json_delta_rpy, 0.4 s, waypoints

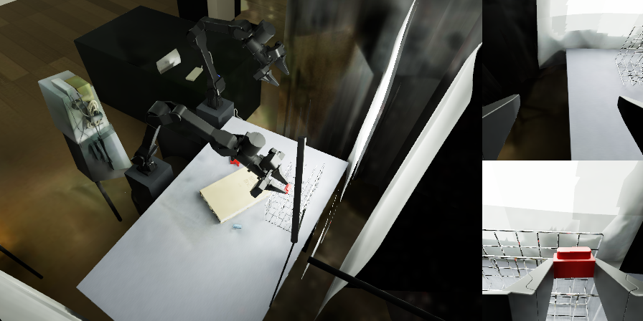R 587 -148 184, 91 5 -42, 7 -100 4, 27. L 352 255 291, 78 0 -63, 0 -100 0, 86. Camera 787 -735 1033, -35 54 -76, 84 53 0

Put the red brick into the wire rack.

{"right": {"position": {"x": 13.6, "y": -0.5, "z": -19.0}, "rotation": {"roll": 0.8, "pitch": -4.0, "yaw": -0.3}, "grip": 0.00}, "left": {"position": {"x": 0.0, "y": 0.2, "z": 0.1}}}
